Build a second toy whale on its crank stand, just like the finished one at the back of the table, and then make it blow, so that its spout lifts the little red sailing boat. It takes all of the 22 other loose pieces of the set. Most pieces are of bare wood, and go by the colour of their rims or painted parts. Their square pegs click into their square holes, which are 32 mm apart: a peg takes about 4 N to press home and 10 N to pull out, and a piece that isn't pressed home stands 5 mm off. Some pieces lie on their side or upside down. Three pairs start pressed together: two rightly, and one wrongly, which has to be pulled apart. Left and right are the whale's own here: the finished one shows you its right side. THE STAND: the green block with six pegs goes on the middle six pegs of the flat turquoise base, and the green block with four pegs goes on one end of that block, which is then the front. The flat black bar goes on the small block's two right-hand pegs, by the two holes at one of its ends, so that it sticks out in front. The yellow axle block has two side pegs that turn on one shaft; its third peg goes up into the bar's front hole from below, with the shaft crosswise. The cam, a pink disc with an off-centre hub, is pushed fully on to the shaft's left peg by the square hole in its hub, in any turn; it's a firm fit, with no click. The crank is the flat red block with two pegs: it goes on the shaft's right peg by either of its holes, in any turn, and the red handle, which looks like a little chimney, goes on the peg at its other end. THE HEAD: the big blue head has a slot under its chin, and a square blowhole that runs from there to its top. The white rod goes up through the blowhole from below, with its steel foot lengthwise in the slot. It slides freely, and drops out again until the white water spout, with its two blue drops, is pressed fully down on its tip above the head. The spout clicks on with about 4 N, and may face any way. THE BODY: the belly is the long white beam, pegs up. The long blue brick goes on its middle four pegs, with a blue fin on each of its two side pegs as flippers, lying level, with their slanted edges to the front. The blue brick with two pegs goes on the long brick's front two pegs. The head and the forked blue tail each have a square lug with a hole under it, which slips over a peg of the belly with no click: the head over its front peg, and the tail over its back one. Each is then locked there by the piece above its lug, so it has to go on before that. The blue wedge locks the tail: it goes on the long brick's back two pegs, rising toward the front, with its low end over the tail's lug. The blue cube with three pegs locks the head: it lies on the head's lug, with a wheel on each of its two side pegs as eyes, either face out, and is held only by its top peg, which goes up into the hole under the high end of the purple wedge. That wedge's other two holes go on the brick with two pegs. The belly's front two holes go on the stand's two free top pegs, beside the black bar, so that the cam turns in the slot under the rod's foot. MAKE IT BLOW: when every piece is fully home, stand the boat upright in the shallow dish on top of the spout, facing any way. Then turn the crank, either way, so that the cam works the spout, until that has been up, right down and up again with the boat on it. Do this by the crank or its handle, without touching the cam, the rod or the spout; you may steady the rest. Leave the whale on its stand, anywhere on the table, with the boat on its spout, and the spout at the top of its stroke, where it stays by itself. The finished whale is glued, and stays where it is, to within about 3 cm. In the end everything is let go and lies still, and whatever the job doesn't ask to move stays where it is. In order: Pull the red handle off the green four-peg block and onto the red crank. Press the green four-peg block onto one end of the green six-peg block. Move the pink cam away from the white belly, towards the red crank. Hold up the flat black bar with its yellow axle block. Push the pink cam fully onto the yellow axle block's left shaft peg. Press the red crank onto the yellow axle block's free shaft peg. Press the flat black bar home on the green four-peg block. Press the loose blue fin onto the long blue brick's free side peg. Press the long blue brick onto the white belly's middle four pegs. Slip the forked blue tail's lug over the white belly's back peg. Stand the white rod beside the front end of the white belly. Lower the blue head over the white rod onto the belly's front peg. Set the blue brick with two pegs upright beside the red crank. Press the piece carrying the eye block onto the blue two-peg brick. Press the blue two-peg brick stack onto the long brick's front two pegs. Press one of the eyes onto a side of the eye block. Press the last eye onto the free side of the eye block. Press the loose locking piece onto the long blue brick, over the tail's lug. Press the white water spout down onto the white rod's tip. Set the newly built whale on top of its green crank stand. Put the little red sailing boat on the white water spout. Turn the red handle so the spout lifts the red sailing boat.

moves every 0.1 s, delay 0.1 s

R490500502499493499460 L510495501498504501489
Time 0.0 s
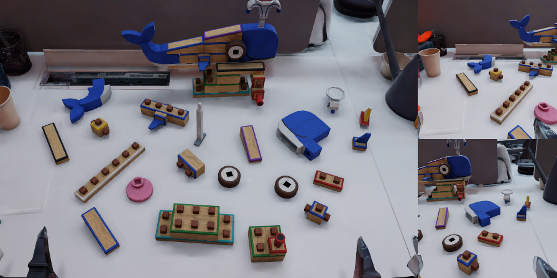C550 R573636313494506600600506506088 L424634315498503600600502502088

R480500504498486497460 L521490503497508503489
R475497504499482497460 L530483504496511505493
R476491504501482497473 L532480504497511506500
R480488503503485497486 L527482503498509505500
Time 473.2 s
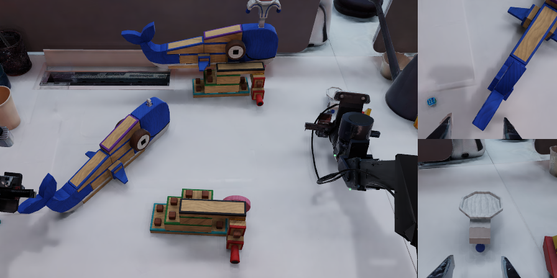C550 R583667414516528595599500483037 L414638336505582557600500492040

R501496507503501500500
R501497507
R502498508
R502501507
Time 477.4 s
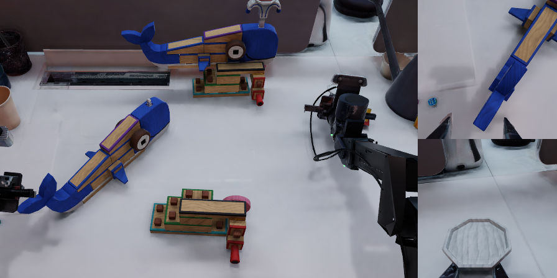C550 R583663427515526595599501484022 L414638336504582557600500492040

R468477494501490499490
R466483492500490499490
R464483492500490499490
R460481492501489499490
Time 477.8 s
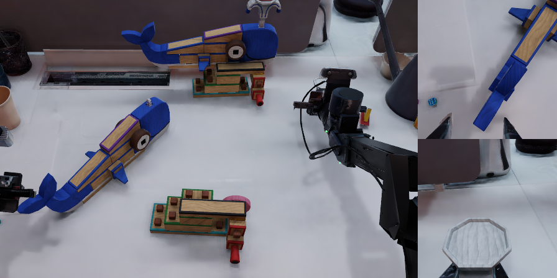C550 R571658424504527596600502496022 L414638336504582557600500492040

R459480491501489499490
R462482491501490499490
R463483491501490499490
R462483491501490499490
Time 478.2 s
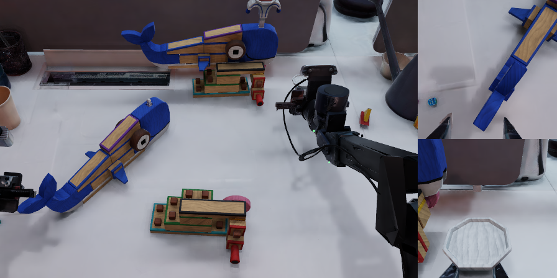C550 R557654421491527596600502509022 L414638336504582557600500492040

R462483490501490499490
R462482490502489499490
R462483490502489499490
R463483490501490500490
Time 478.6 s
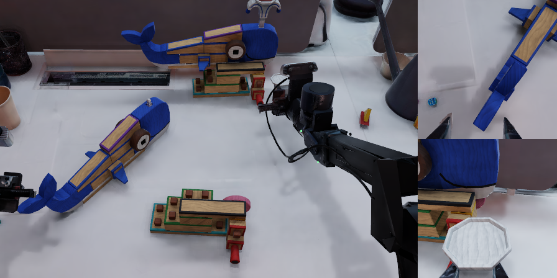C550 R543650418479527594598501522022 L414638336504582557600500492040

R462483490501490500490
R461482490501489499490
R462481491502489499490
R462479491502489499490
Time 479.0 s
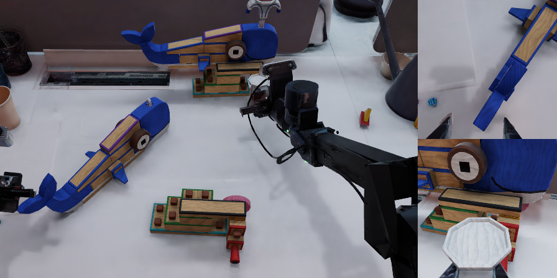C550 R529648414467528590594502534022 L414638336504582557600500492040

R462479490502489500490
R462479490502490500490
R461480490502490500490
R461479490503489500490
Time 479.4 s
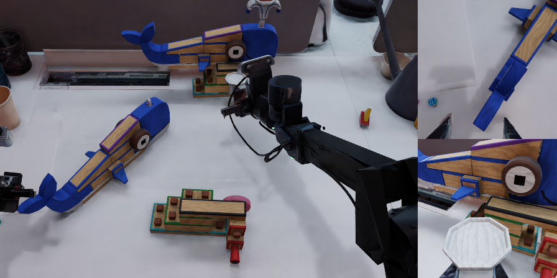C550 R515643411456528585589502546022 L414638336504582557600500492040

R462481490502489500490
R463484490502489500490
R462487490501490499490
R462491489500490499490
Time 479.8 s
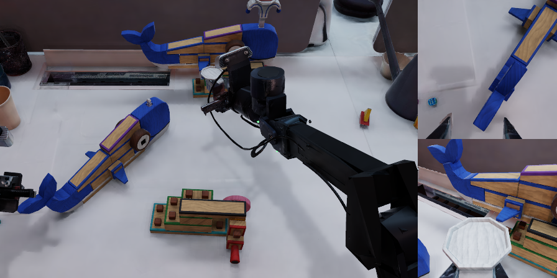C550 R501637408445525579582502557022 L414638336504582557600500492040

R461490489500489499490
R461489489501489499490
R463489489501489499490
R462490489501489500490
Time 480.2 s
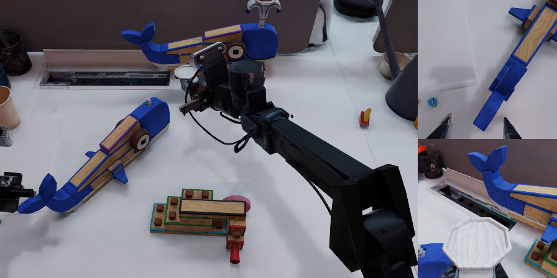C550 R487633404435526572574501567022 L414638336504582557600500492040

R464491489501490500490
R468493490501491499490
R480495493500494499490
R484498494500495500490
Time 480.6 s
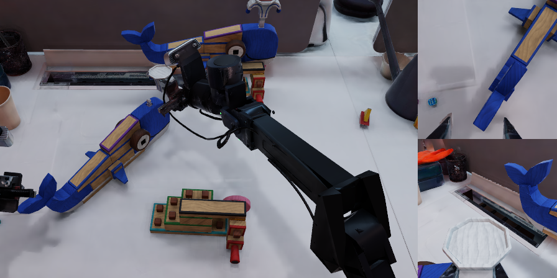C550 R475631401428525564567502575022 L414638336504582557600500492040

R485499495501495500490
R484499495501495500490
R484499494501495500490
R488497495501496500490
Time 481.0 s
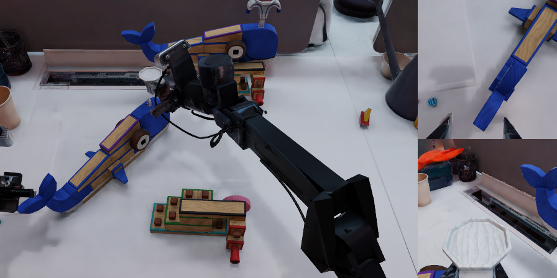C550 R471632400425525561563502578022 L414638336504582557600500492040

R494500497
R497503498
R497505499
R497506499
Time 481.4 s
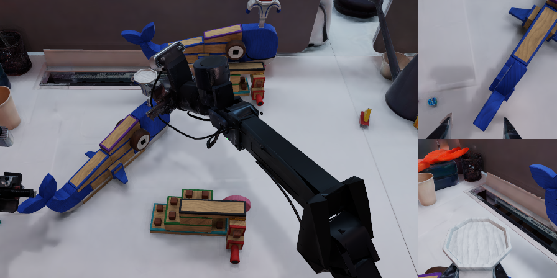C550 R469633400424525560562502578022 L414638336504582557600500492040

R497505499
R497501498
R497499498
R497497498
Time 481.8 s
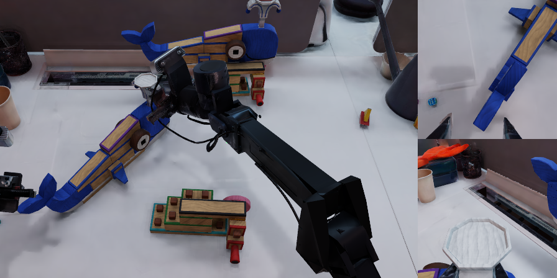C550 R469635400424526559562502578022 L414638336504582557600500492040

R497496499
R498496499
R498496499
R498496499
R499497499
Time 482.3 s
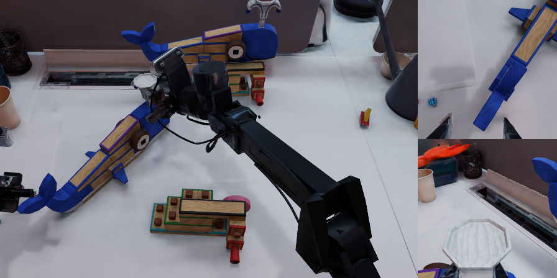C550 R469635399424525559562502579022 L414638336504582557600500492040

R499498499
hold
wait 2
R501501500502500502490
R502504500504499505490
